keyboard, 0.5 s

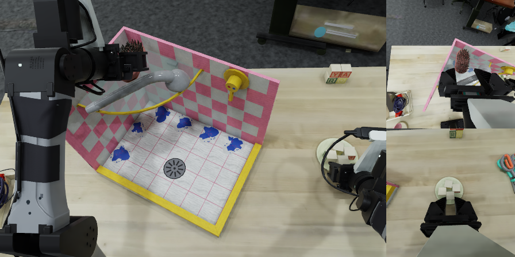R 359 811 327, 4 72 70, 100 1 -7, 28. L -197 493 454, 16 72 68, 99 -11 -12, 73. Camera 843, -7 87 49, 100 7 0

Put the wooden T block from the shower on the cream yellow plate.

R> a5 w9 x10 L> d1 f18 w10 k3 x1
